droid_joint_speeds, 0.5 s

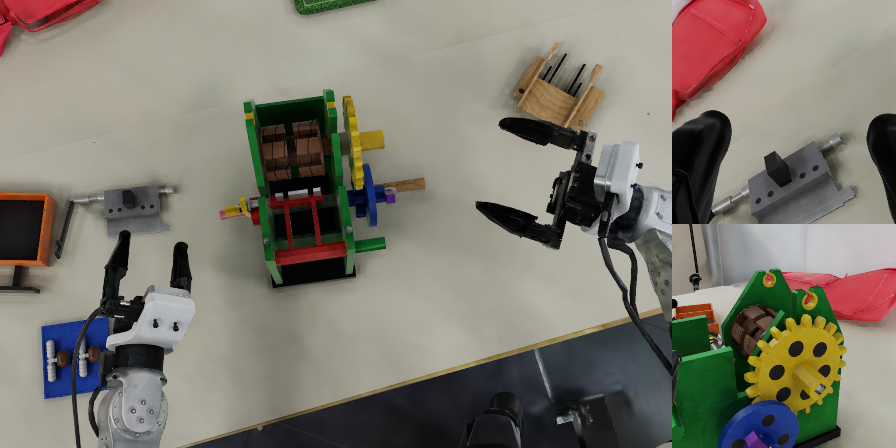R joints -19 -60 -6 4 66 6 58, 317 -174 207, 55 83 11, 83 -55 -1, 81. L joints -11 50 -11 -15 -14 9 2, 359 175 102, 95 -28 -13, -31 -78 -54, 49. Camera 149 32 835, 24 -7 -97, -27 -96 0

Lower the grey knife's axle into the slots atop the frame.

[0.00, 0.00, 0.00, 0.00, 0.00, 0.00, 0.00, 0.01, -0.06, -0.08, 0.38, -0.17, -0.62, 0.71, -0.04, 0.39]
